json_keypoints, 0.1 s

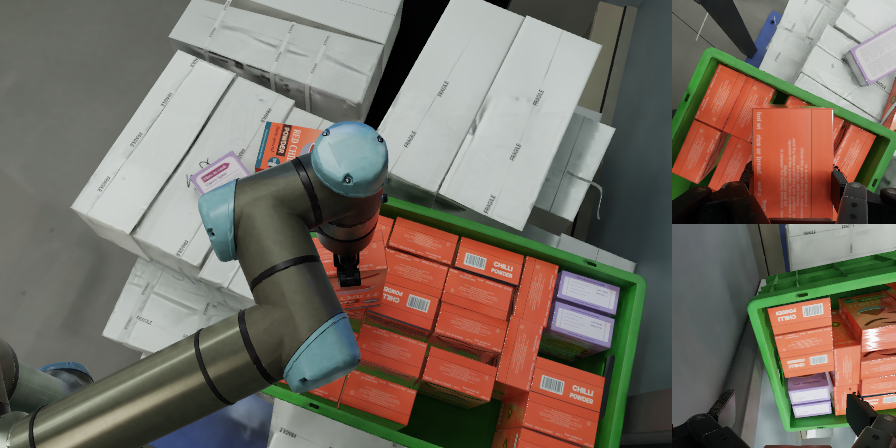R 373 -375 430, 47 -1 -88, 2 100 1, 88. L 488 89 425, -1 1 -100, 82 57 0, 60. Camera 244 -30 1271, 31 17 -93, 47 -88 0
{"right": {"points": [316.4, -374.5, 535.9, 371.7, -429.0, 429.8, 374.4, -321.5, 430.4]}, "left": {"points": [489.2, 88.1, 544.8, 521.2, 111.6, 424.7, 455.6, 66.7, 424.8]}}

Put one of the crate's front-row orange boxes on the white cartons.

{"left": {"points": [515.5, 161.3, 548.0, 534.2, 178.0, 428.1, 496.7, 145.4, 428.0]}}
